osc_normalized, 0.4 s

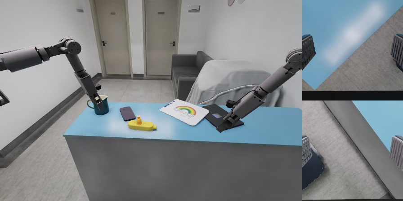R 537 -297 186, 27 33 -90, 77 -64 0, 81. L 696 282 189, 22 -13 -97, -75 -66 -8, 81. Base. Head 0 28. Camera 48 1 574, 88 1 -48, 0 -100 -1

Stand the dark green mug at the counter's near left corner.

[0.000, 0.000, 0.000, 0.000, 0.000, 0.000, -1.00, 0.000, 0.000, 0.000, 0.000, 0.000, 0.000, -1.00, 0.122, -0.012, 0.016, 0.000, 0.000]
